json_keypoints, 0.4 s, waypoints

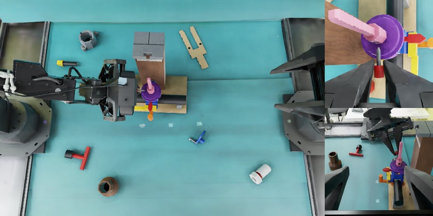R -1 -213 346, 1 99 -17, 100 -1 -1, 61. L 66 81 152, 25 -59 -77, -94 4 -34, 9. Camera -158 -3 784, 26 2 -96, 0 -100 -2
{"right": {"points": [-2.3, -331.4, 366.8, -42.0, -212.8, 346.7, 39.1, -213.6, 345.7]}, "left": {"points": [36.0, 151.1, 244.3, 52.4, 81.3, 147.0, 79.6, 80.0, 156.8]}}

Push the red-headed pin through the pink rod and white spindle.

{"right": {"points": [-2.3, -331.5, 366.7, -41.7, -213.0, 346.5, 38.6, -213.7, 345.6]}, "left": {"points": [41.9, 147.4, 244.3, 62.9, 78.7, 147.6, 81.8, 78.1, 154.2]}}
